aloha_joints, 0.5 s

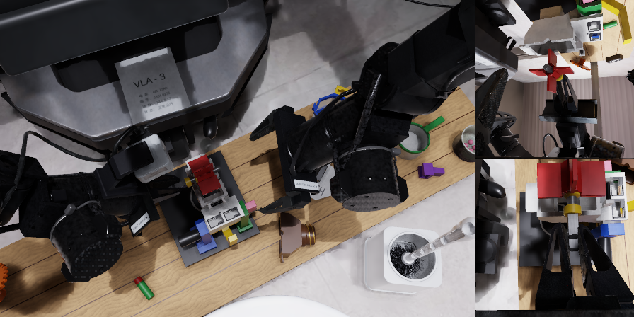R joints 38 114 -40 -41 16 -69, 223 -19 300, -5 72 -69, 100 9 2, 8. L joints -27 101 -46 -12 -19 -97, 251 104 325, -13 -59 -80, 97 -22 1, 101. Camera 427 4 912, -33 12 -94, 34 94 0
[-0.472, 1.758, -0.797, -0.203, -0.337, -1.698, 1.00, 0.656, 1.989, -0.695, -0.708, 0.285, -1.200, 0.08]

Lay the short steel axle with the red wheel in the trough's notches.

[-0.472, 1.758, -0.797, -0.203, -0.337, -1.698, 1.00, 0.644, 2.016, -0.705, -0.724, 0.295, -1.211, 0.00]
